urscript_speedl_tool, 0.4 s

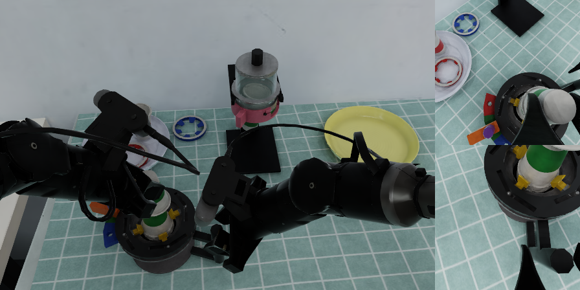R -22 501 283, -58 79 18, 29 0 96, 45. L -118 413 314, 43 77 46, 74 -1 -67, 34. Camera 586, -3 73 68, 100 4 0

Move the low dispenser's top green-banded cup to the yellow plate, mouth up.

speedl(in_tool([0.000, 0.001, 0.000, 0.00, 0.00, 0.00]), a=5) # right
rq_move(126) # right
speedl(in_tool([0.000, -0.001, 0.002, 0.00, 0.00, 0.00]), a=5) # left
rq_move(195) # left
